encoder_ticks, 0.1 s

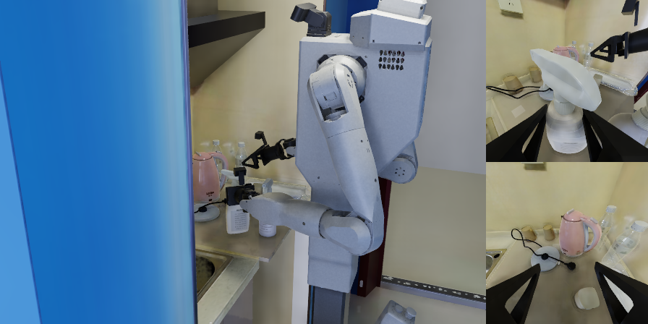R joints 32 -5 -3 125 -8 -26 -3, 440 -256 236, 92 -3 -38, -3 -100 -1, 89. L joints -25 17 -17 -114 2 6 29, 394 5 201, 62 -76 -21, -78 -63 1, 55. Camera -316 1677 984, 35 -87 -34, -93 -38 0
2409,1992,2016,3473,1962,1751,2013,89,1768,2243,1849,752,2070,2118,2373,55

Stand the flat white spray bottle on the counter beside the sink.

2409,1992,2016,3473,1962,1751,2013,89,1767,2244,1852,753,2071,2110,2373,15
